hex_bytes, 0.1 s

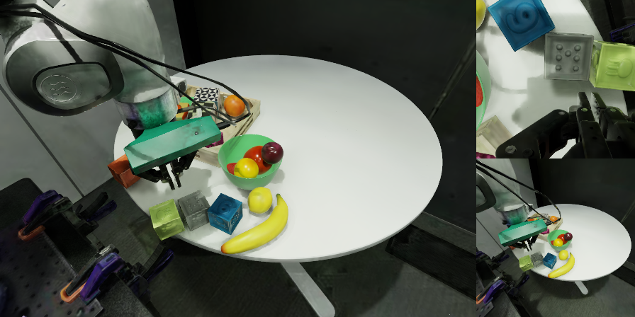R -148 394 343, 1 100 1, -87 1 -50, 10. Camera 489, -3 69 72, 100 4 0

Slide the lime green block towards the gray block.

8408D57E57FE7FA80EFFA
